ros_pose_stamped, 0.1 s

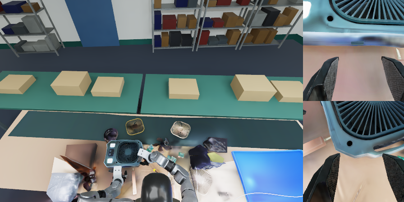R 301 105 83, 19 62 -76, 96 -29 0, 52. L 230 239 56, 74 3 -68, 6 -100 2, 53. Camera -61 10 1081, 67 3 -74, 2 -100 -2
right_pose: {position: {x: 0.3011, y: 0.1051, z: 0.0829}, orientation: {x: -0.754, y: -0.560, z: -0.276, w: 0.206}}
right_gripper: {position: 0.0517}
left_pose: {position: {x: 0.2298, y: 0.2388, z: 0.0561}, orientation: {x: -0.915, y: -0.035, z: -0.402, w: 0.002}}
left_gripper: {position: 0.0531}

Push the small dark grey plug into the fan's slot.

right_pose: {position: {x: 0.3000, y: 0.1038, z: 0.0919}, orientation: {x: -0.751, y: -0.559, z: -0.281, w: 0.211}}
right_gripper: {position: 0.0530}
left_pose: {position: {x: 0.2150, y: 0.2417, z: 0.0474}, orientation: {x: -0.925, y: -0.033, z: -0.378, w: 0.007}}
left_gripper: {position: 0.0536}
